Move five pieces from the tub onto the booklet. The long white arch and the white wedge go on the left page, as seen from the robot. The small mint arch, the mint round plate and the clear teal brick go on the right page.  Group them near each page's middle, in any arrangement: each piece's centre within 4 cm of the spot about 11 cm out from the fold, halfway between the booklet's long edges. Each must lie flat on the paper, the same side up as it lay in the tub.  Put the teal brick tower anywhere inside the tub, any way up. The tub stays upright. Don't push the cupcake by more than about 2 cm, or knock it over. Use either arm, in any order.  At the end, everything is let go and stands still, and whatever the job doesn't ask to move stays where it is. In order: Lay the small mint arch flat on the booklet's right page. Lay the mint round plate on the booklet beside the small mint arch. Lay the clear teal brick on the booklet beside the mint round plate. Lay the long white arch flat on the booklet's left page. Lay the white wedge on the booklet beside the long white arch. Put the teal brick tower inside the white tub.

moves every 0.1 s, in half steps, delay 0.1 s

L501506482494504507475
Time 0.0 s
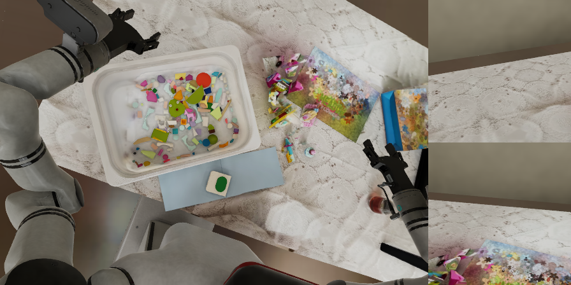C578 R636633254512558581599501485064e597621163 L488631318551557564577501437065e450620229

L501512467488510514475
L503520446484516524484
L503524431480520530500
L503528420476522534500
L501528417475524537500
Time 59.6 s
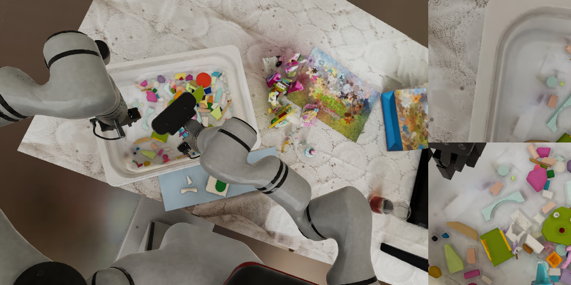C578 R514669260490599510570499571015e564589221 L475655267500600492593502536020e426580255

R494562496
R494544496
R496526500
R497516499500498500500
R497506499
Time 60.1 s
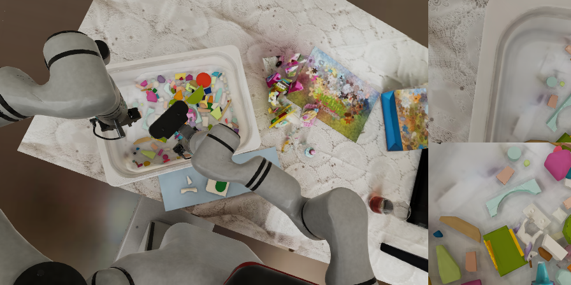C578 R512682259490599510569500572015e562588222 L475655267500600492593502536020e426580255

hold
hold
hold
R498500501501500502514
R498500501500500500511
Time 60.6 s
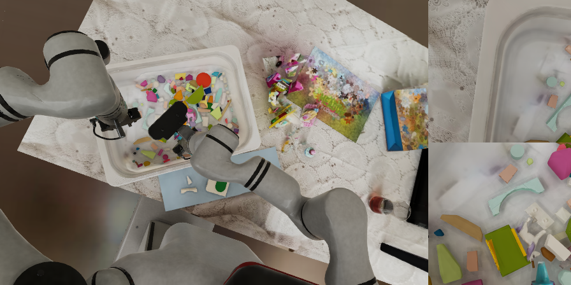C578 R512682259490599510568500573016e562587222 L475655267500600492593502536020e426580255

R503500501500500500508
hold
hold
hold
R501482502
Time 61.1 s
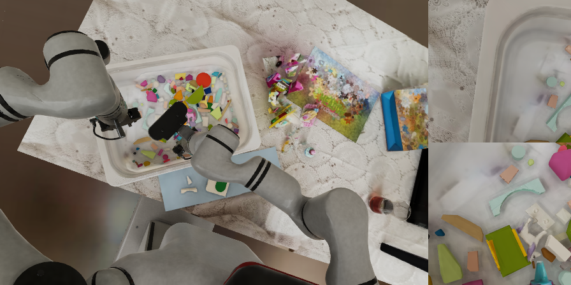C578 R512682259490599510568500573025e563587222 L475655267500600492593502536020e426580255

R501464502
R502440506
R505426507
R522420506
R540418502e551442517
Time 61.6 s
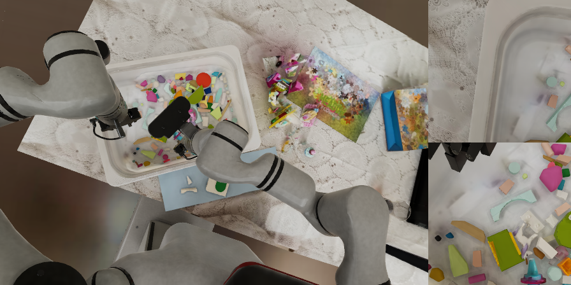C578 R513670259489599510568500573025e567581225 L475655267500600492593502536020e426580255

R548430501e556448513
R547440503
R535460500
R527472501
R513486501
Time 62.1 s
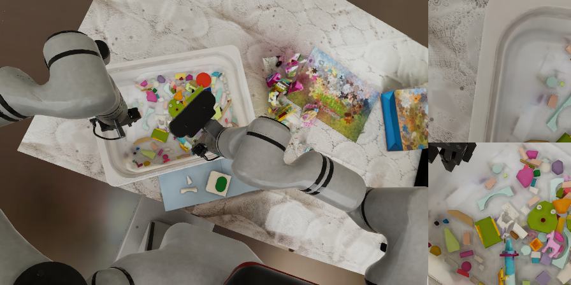C578 R522655259490599510568500573025e577572227 L475655267500600492593502536020e426580255

R504496500
hold
hold
hold
hold
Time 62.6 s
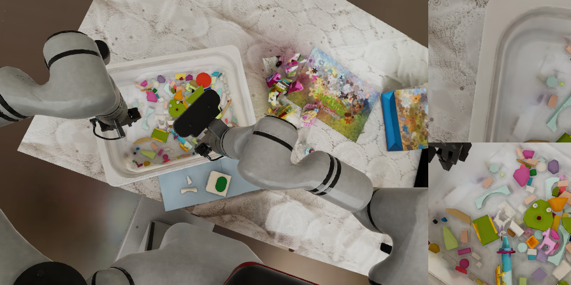C578 R523654259490599510568500573025e579571227 L475655267500600492593502536020e426580255

hold
hold
hold
hold
hold
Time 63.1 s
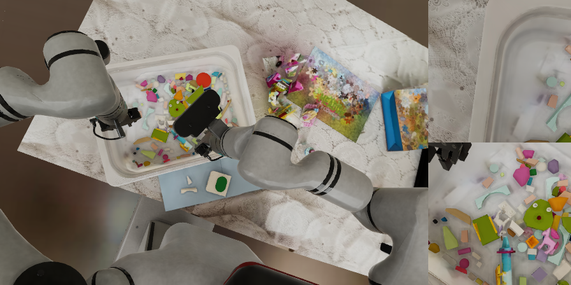C578 R523654259490599510568500573025e579571227 L475655267500600492593502536020e426580255

hold
hold
hold
hold
hold
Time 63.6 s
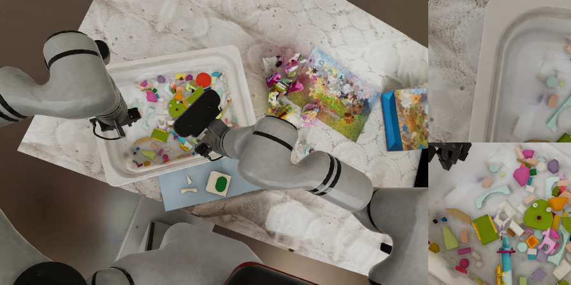C578 R523654259490599510568500573025e579571227 L475655267500600492593502536020e426580255

done
